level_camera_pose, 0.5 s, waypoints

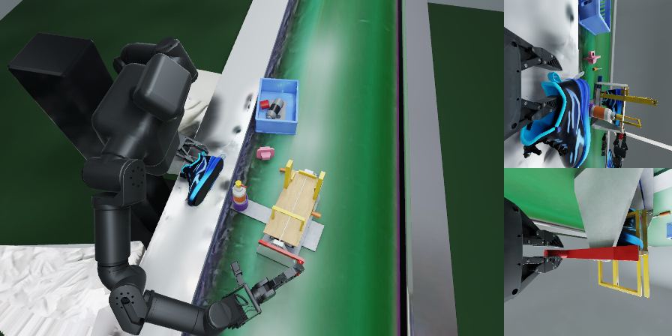R 148 1023 235, 86 -1 51, -1 -100 0, 20. L -226 1163 759, 88 36 -32, -33 -3 -94, 60. Camera 1197, -1 86 52, 100 1 0
R537756309586499551499400500020 L444791440588536468467497406060

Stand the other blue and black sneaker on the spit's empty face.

R537756309586499551499400500000 L445791439588536468467496406000
